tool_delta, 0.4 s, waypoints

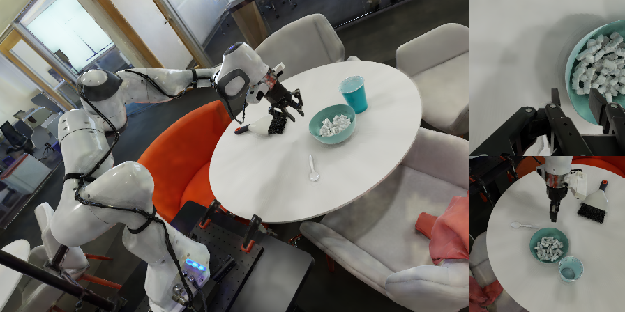R -102 609 895, 20 98 0, 97 -20 -14, 36. Camera 746, -34 55 76, 85 52 0

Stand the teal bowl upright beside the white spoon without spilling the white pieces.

R499505573500496503499
